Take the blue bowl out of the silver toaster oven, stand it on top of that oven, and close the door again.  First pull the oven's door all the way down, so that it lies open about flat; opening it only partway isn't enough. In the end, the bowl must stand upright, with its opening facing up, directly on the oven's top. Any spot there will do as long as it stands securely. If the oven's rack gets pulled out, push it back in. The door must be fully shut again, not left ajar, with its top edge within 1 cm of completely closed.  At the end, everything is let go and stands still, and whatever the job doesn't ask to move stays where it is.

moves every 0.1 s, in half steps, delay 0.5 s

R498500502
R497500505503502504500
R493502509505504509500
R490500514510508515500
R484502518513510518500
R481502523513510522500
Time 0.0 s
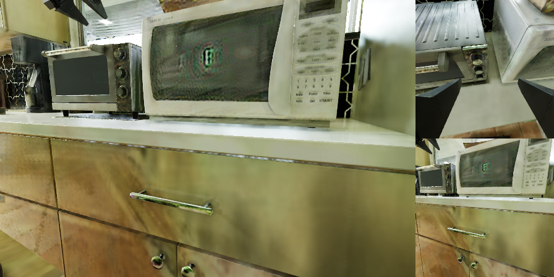C509 R422442411540564566586500448086

R480504527514512526500
R474506530516514530500
R470504533519514534500
R466504533518516538500
R465506535516516540500
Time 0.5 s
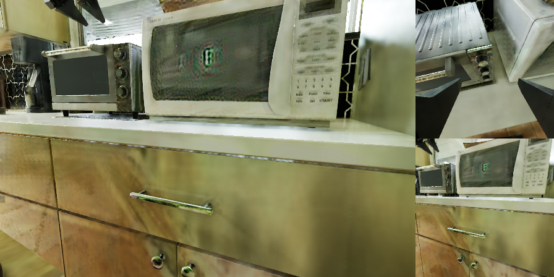C509 R419443414537564568582512444086

R463504536518516540500
R461508536516516542500
R456506535514518542500
R454506533512518543500
R454504533512518543500
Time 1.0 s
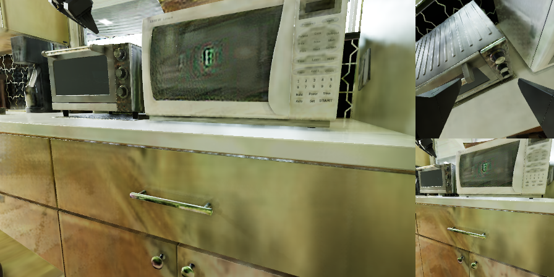C509 R412445422528564572566541437086

R456506531512518545500
R456504529510516543500
R455506527508514541500
R459506524506514540500
R461506522505514536500
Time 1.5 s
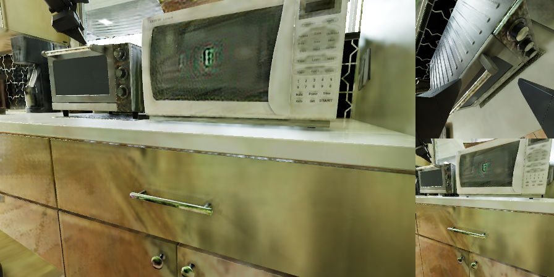C509 R401447430518563575536567435086

R462506518505512534500
R468504515504512530500
R473504512501510524500
R479504511501508518500
R485502506500506514500
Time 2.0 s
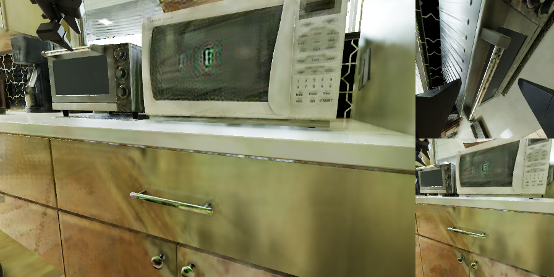C509 R390449437507563578500578437086

R493500505501504508500
R496498503
hold
hold
hold
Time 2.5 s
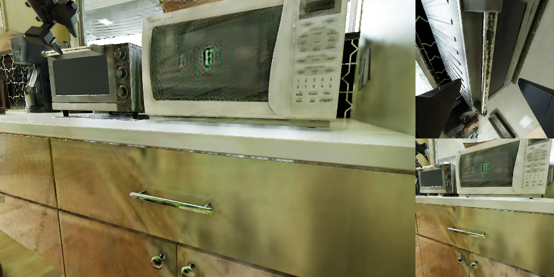C509 R382451440501562578478576439086

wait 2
R499504510500500500495
R499510520500498500495
R498510527500498500490
R496508529502498500490
R496508527502500500490
R497510523500500500490
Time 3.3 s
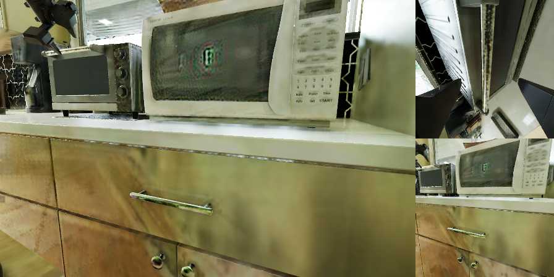C509 R381451441501562578475576440084

R499512520500500502490
R502506512500500502490
R501502504500500500490
R498498500500500500490
R498498500500500500490
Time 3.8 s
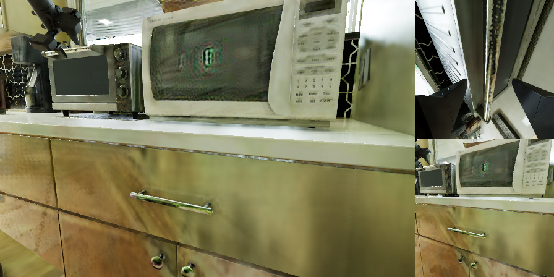C509 R381454447500562579476576440062

R500498500500500500490
R500500500500500500490
R500500500500500500490
R500500500500500500490
R500498502502500500492
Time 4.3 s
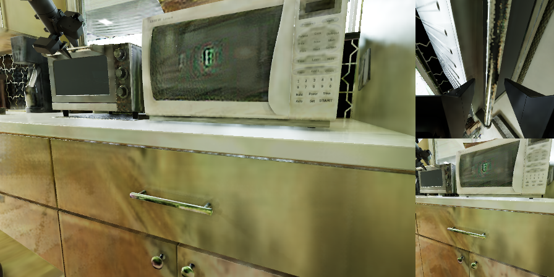C509 R381455449500562578476576440035

R500500500500500500491
R500498500500500500494
R500498500500500500494
R500498500502500500495
R500500500500500500505
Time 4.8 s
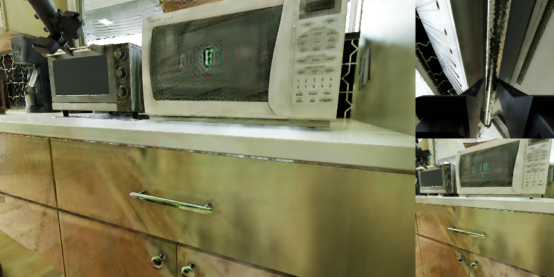C509 R381455449500562578476576439016

R496504488
R491504479
R492506483
R493506483
R493510477
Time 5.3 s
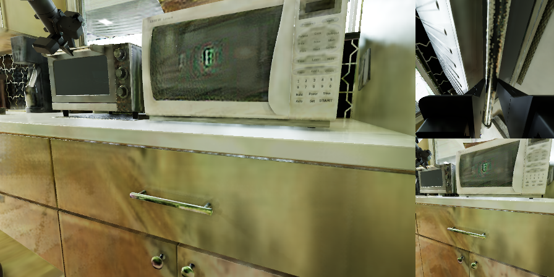C509 R381455449500562578475576440013

R488514473
R488512473
R490514473
R490516473
R490518475
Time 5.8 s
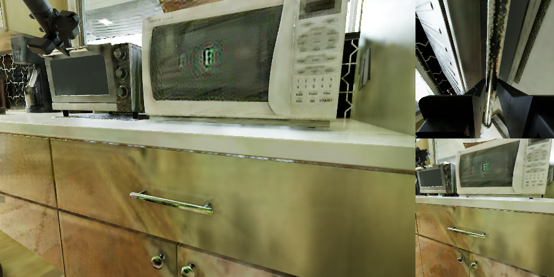C509 R379456445500562578475576440012

R490516475
R490518475
R490518475
R493520477
R493522477
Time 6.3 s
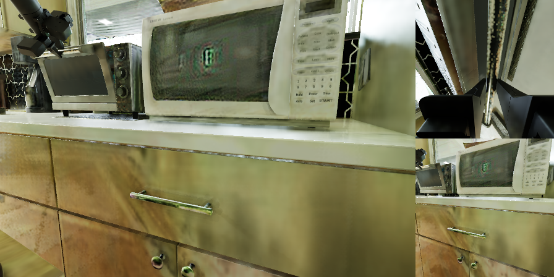C509 R377459439500562579476576440012

R493522477
R491522477
R491522479
R493526481
R495524480
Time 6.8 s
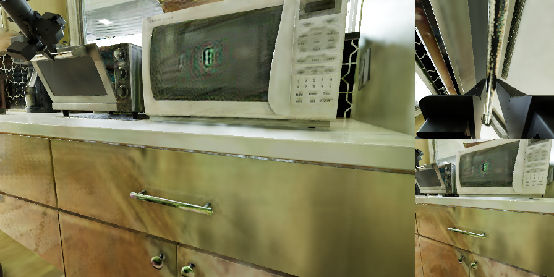C509 R374463433500562579476576440012

R495528480
R493528481
R493526481
R495528482
R496530484500500498500
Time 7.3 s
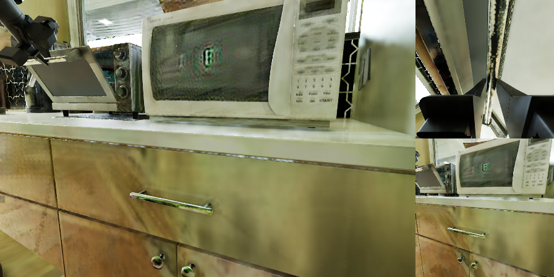C509 R372467428500561579476577440012

R496530484
R495532482502500500500
R497530482
R498532486502500498500
R498532488
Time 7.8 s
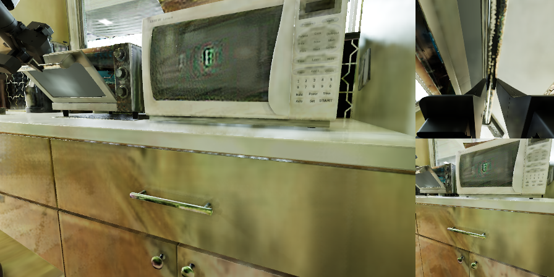C509 R370473424500561579476577441012

R498532486502502498500
R498534486
R500532488502500498500
R501532490
R501534490502500498500
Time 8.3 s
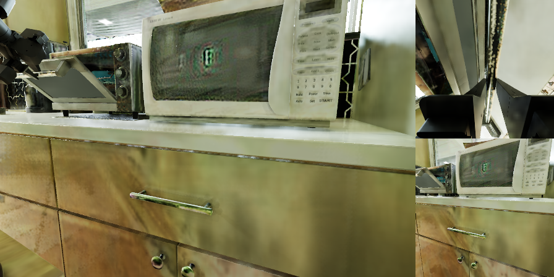C509 R369479421499559581477579443012

R501538490
R501540490500502498500
R503536492
R503536493502502498500
R503536495
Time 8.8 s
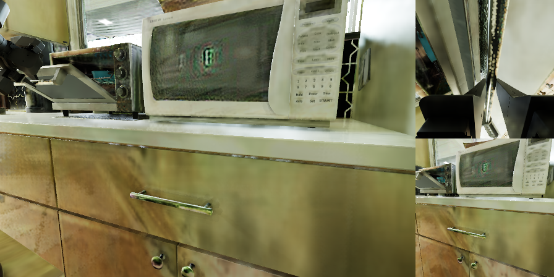C509 R368485419499556583478581445012

R503536495499502496500
R503536495501502496500
R505534495
R506534497
R504534499502500498500
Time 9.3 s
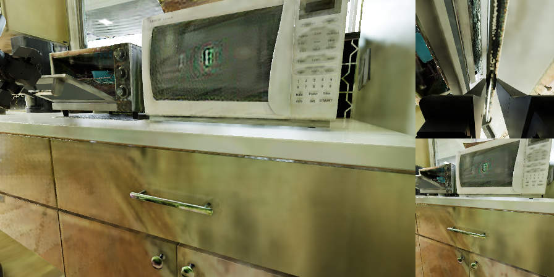C509 R367493417500554584478582447012

R506526497
R505514495498502498514
R504506497498502500508
R506506497
R500500500500500500495
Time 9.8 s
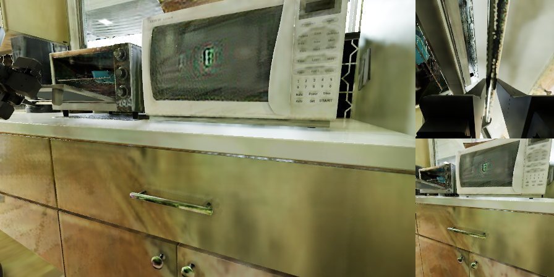C509 R368500417501552586479584449012

hold
hold
hold
hold
R500496488
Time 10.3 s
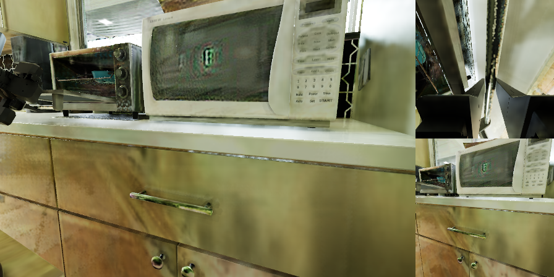C509 R369503417502552585480584449017

R499490478
R500490474
R499490476
R499490478
R499492480
R498496488
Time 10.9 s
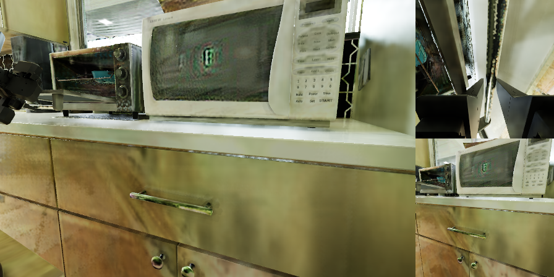C509 R369502415502552585480584449018

R497488490502500498506
R492480489504500497506
R490478485
R492480489
R493478491502500500500
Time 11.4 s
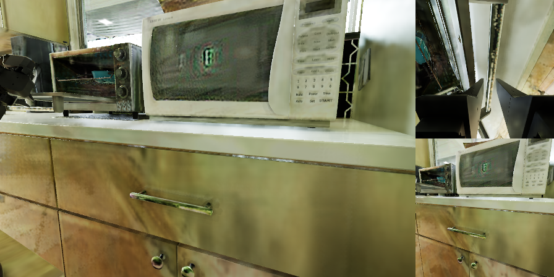C509 R368499410503552585480584449018

R491474491504500499500
R491482493
R497494496
hold
hold
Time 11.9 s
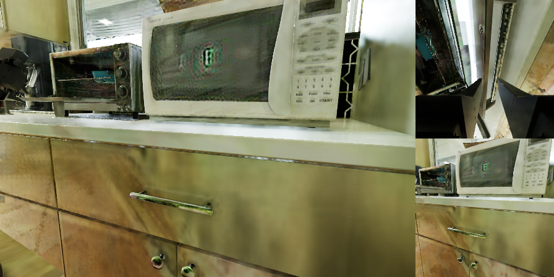C509 R366494408503551586482585451023

hold
hold
R501492510
R507476533502502498500
R518454566504504497500
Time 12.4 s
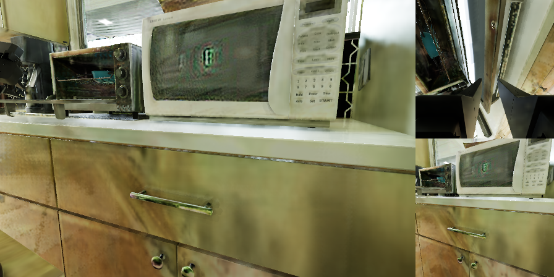C509 R365491407503549587482586452023

R532440596506506497500
R551436618507506495500
R569440628507506495500
R581452626507506493500
R585464611507504493500
R577478586505504493500
R552488553
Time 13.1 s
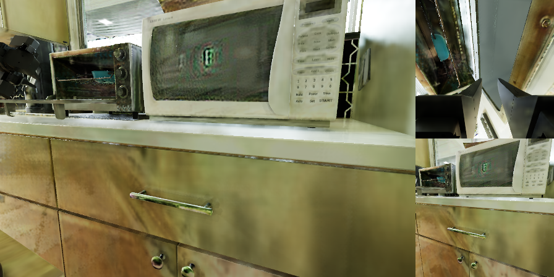C509 R370483422507547588482587455023

R519496521
R503500504
hold
hold
hold
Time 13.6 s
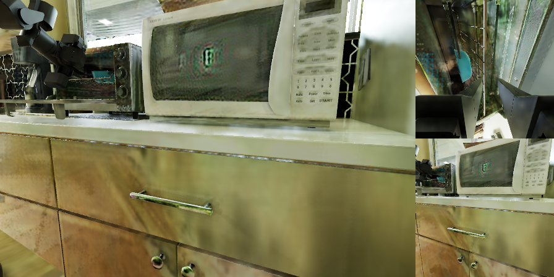C509 R388474448513542590484590460023

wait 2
R504506512
R503510522
R504512528
R504512528
R504512528
R502512526
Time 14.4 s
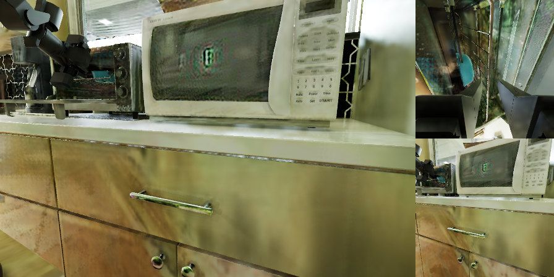C509 R390474450513542590484590460023

R502506516500500500495
R501502504500500500495
R500498500502500500490
R500502500500500500492
R500500500500500500495
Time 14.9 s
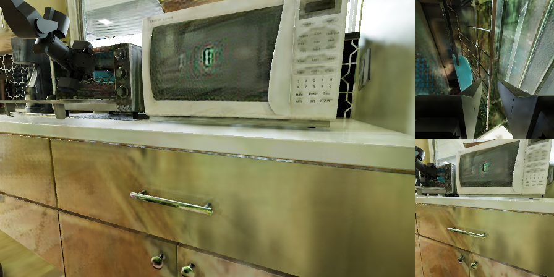C509 R391477457513542590484590460023

R500504498498500500495
R500504498498500500495
R500502500500500500495
R494504489500500500505
R491504477
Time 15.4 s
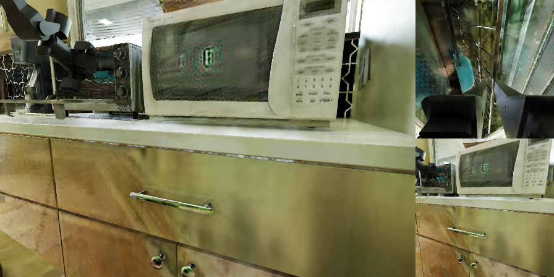C509 R391476458513541590484591461009

R488504471
R488504471
R490506471
R488504469
R488504469
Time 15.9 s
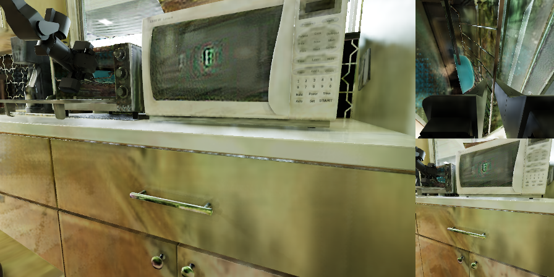C509 R391476457513541590484591461009

R488504471
R488504473
R488502473
R488502471
R490502469
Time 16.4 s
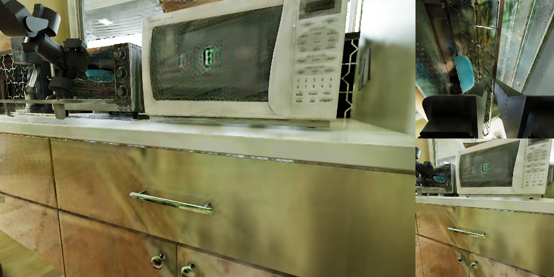C509 R388476450513540591485591462009

R488502471
R488504471
R488504471
R490500473
R488502471
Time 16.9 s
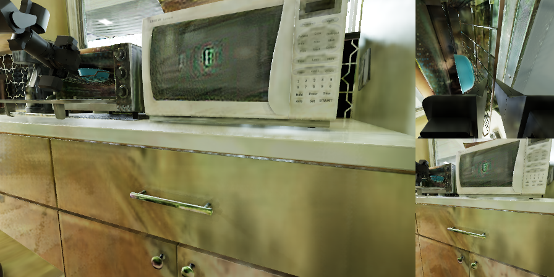C509 R385476443513541591485591461009

R488502471
R490502471
R490502471
R488502471
R490500473
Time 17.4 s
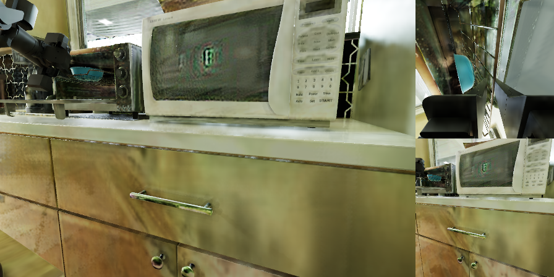C509 R382476436513541591485591461009

R491500477
R494500487500500500517
R499502494500500500517
R502500500500500500511
R500494502
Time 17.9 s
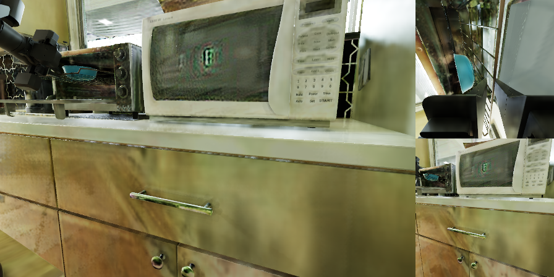C509 R379476429513540591485591461009

R498494502
R498496502
R498496502
R500496500
R501496490
